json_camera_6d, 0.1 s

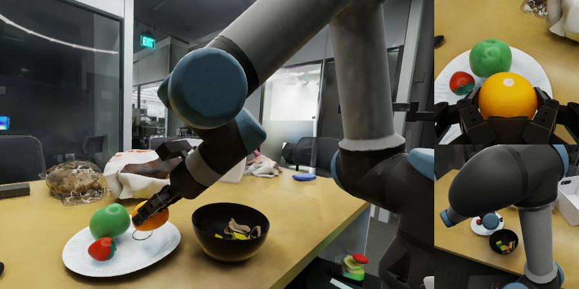R -147 150 466, -71 63 31, 33 -8 94, 69. Camera 281, 6 -99 -11
{"arm": {"position": [-0.147, 0.150, 0.466], "rotation": [-0.618, -0.772, 0.148, 0.329, -0.083, 0.941], "gripper": 0.069}}

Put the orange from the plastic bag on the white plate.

{"arm": {"position": [-0.149, 0.182, 0.468], "rotation": [-0.625, -0.766, 0.148, 0.328, -0.086, 0.941], "gripper": 0.085}}
